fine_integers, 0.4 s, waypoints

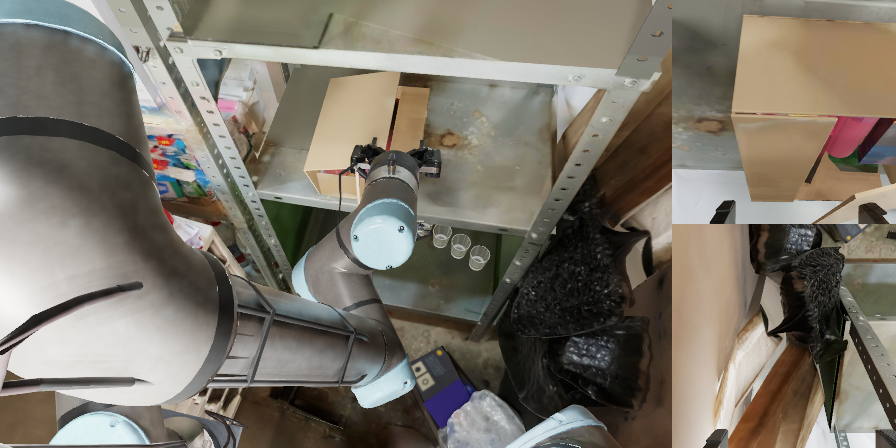R 375 -373 421, 47 0 -88, 1 100 0, 88. L 565 53 122, 86 6 -50, -7 100 1, 76. Camera 66 -5 744, 46 19 -87, 21 -97 -10
37457,-37292,42117,174,26488,-23,8758,56545,5307,12236,-661,20994,470,7639

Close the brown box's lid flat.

37457,-37291,42118,174,26488,-23,8760,56559,3024,9574,-687,20961,440,7581
